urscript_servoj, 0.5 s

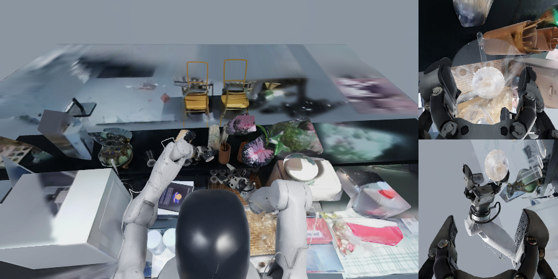R joints 43 -83 -89 -107 -150 -48 77, 532 -90 331, 73 68 11, -30 46 -84, 85. L joints 7 -80 -45 -56 6 35 -59, 657 4 340, 50 -54 -68, -2 -79 61, 86. Camera -45 -8 1196, 68 -1 -73, -3 -100 -1
servoj([0.7454, -1.4489, -1.5509, -1.8636, -2.6129, -0.8304, 1.3386]) # right
rq_move(75) # right
servoj([0.1266, -1.4008, -0.7778, -0.9763, 0.1045, 0.6195, -1.0370]) # left
rq_move(72) # left

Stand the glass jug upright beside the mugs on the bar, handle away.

servoj([0.8660, -1.4411, -1.6191, -2.0195, -2.6968, -0.8177, 1.2703]) # right
servoj([0.2043, -1.3756, -0.5162, -1.1258, 0.4317, 0.5636, -0.7208]) # left
rq_move(158) # left
